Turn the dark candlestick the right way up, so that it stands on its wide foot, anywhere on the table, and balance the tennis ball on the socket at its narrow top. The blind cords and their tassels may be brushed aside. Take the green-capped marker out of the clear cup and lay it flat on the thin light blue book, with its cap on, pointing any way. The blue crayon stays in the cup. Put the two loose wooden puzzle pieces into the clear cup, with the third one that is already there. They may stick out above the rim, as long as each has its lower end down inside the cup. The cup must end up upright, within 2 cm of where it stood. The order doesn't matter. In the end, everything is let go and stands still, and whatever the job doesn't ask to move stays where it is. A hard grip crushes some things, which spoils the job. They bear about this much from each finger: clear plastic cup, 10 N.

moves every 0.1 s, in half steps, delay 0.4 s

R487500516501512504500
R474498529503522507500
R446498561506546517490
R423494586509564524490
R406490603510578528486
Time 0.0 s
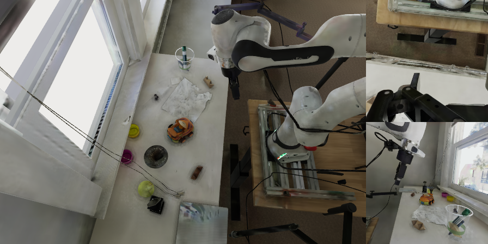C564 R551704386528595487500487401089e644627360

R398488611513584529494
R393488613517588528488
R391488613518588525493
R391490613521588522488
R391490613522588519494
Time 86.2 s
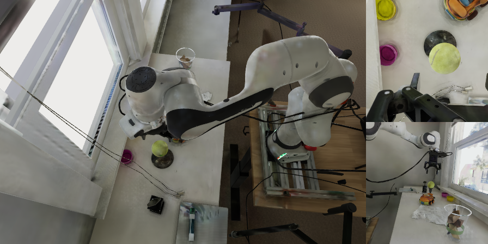C564 R473692329500600500599500490088e590630355

hold
hold
hold
hold
hold
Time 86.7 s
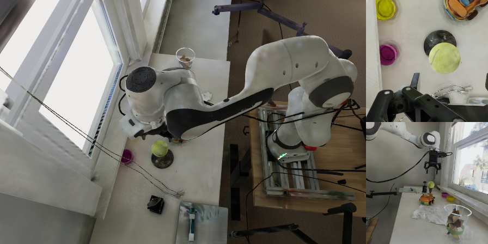C564 R473692329500600500599500490088e590630355

hold
hold
hold
hold
hold
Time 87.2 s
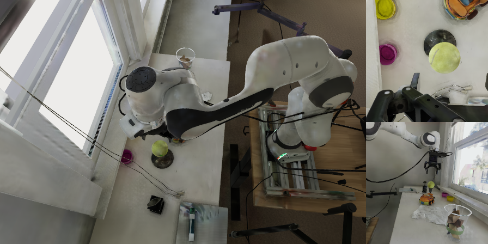C564 R473692329500600500599500490088e590630355

done
